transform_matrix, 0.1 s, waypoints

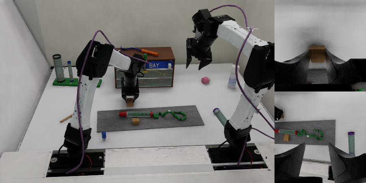R 300 -182 247, 54 15 -83, -1 -98 -19, 53. L 384 94 18, 48 2 -88, 1 -100 -2, 32. Camera -765 120 822, 83 -5 -55, -5 -100 0
right matrix: 0.844 -0.007 0.536 0.300 -0.106 -0.983 0.153 -0.182 0.526 -0.186 -0.830 0.247; gripper: 0.053
left matrix: 0.880 0.005 0.476 0.384 -0.006 -1.000 0.021 0.094 0.476 -0.021 -0.879 0.018; gripper: 0.032

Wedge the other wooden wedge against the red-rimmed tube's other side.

right matrix: 0.847 -0.009 0.532 0.300 -0.105 -0.983 0.151 -0.181 0.521 -0.183 -0.833 0.246; gripper: 0.054
left matrix: 0.873 0.013 0.488 0.371 0.002 -1.000 0.023 0.091 0.488 -0.019 -0.872 0.057; gripper: 0.000
